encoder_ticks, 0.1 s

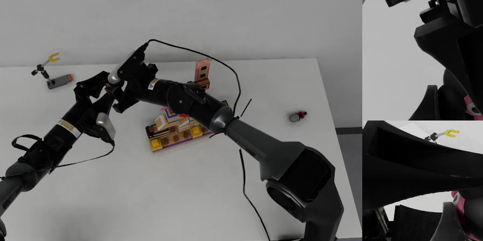R joints 42 115 -97 38 19 -40, 404 134 241, 48 74 -47, 82 -57 -6, 47. L joints -4 87 -37 38 -50 61, 397 153 240, 82 -56 -6, -8 -2 -100, 68. Camera 5 1 853, 43 -3 -90, -6 -100 1
2526,3354,946,2486,2269,1590,47,2007,3039,1626,2480,1480,2745,68

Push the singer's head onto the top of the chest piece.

2523,3350,948,2509,2273,1568,36,2007,3039,1626,2480,1479,2745,60
